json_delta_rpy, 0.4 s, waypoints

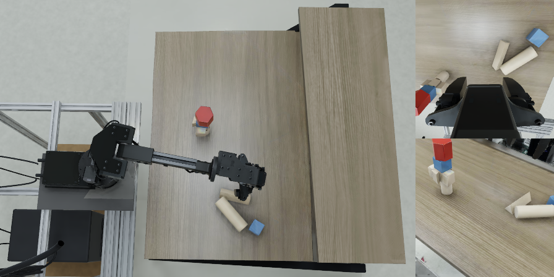R 347 -28 160, -8 12 -99, 5 -99 -12, 56. Camera 283 -190 1198, -1 24 -97, 100 4 0

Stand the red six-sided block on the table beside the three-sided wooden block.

{"arm": {"position": {"x": -22.7, "y": 37.6, "z": 8.3}, "rotation": {"roll": -1.5, "pitch": -0.8, "yaw": -2.1}}}
